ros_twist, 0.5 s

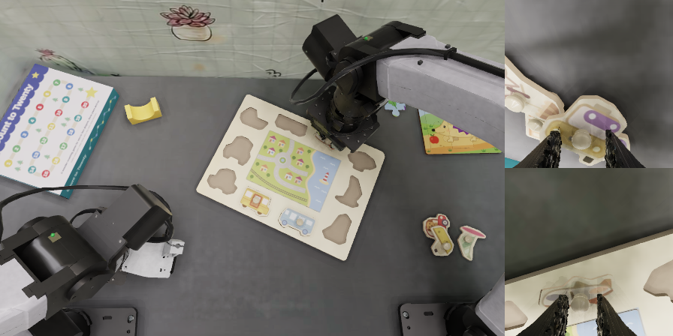R 319 -121 25, -2 0 -100, -72 -69 2, 22. L 146 245 28, 26 18 -95, -95 23 -21, 31. Camera 82 33 627, 29 -2 -96, -1 -100 1

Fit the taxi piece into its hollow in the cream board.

right_twist: {linear: {x: -0.022, y: -0.023, z: 0.061}, angular: {x: -0.01, y: 0.01, z: -0.01}}
right_gripper: {position: 0.032}
left_twist: {linear: {x: 0.000, y: 0.000, z: 0.000}, angular: {x: 0.00, y: 0.00, z: 0.00}}
left_gripper: {position: 0.000}
